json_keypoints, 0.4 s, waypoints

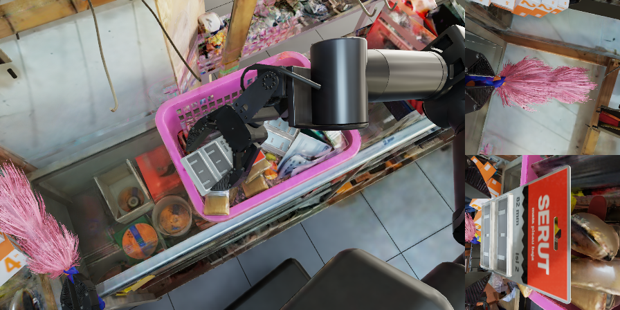R 391 -26 209, 5 68 -73, -100 5 -3, 89. L 371 300 117, 98 -21 -1, -20 -95 22, 12. Camera 179 48 840, 30 -21 -93, -58 -82 0
{"right": {"points": [384.8, -108.0, 295.9, 446.0, -28.8, 210.0, 336.7, -23.1, 207.1]}, "left": {"points": [253.6, 325.1, 117.9, 367.5, 284.3, 120.2, 374.1, 314.9, 113.0]}}

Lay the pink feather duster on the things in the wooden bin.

{"right": {"points": [384.9, -107.7, 297.0, 437.4, -28.1, 210.8, 345.6, -23.3, 208.4]}, "left": {"points": [232.1, 386.0, 120.8, 344.5, 343.5, 128.2, 350.1, 362.4, 125.0]}}
